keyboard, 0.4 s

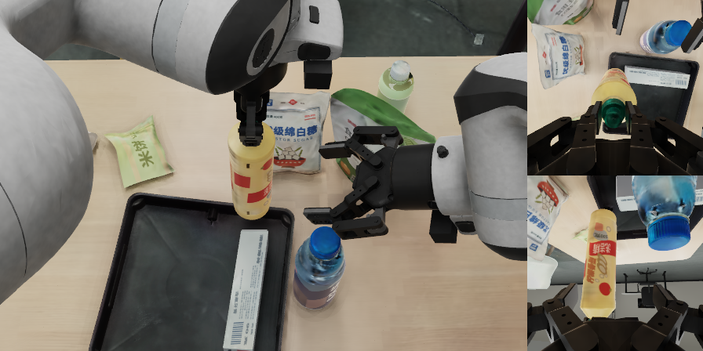R 69 650 342, -84 50 21, -25 -1 -97, 85. L -15 596 396, -2 100 -1, -1 -1 -100, 26. Camera 905, 0 88 48, 100 0 0

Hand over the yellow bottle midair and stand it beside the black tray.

R> d1 x1 L> d8 f1 s6 x26
